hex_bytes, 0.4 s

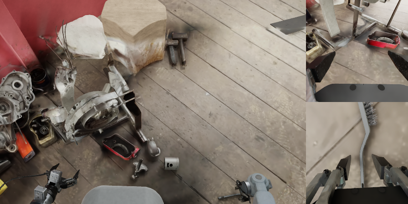R 477 1480 188, 1 100 0, 18 0 -98, 45. L -364 1271 282, 24 56 79, 96 -1 -28, 101. Camera 1500, 2 90 44, 100 -2 0

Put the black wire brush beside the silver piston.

80480683C8008008008EA800800800800800800000
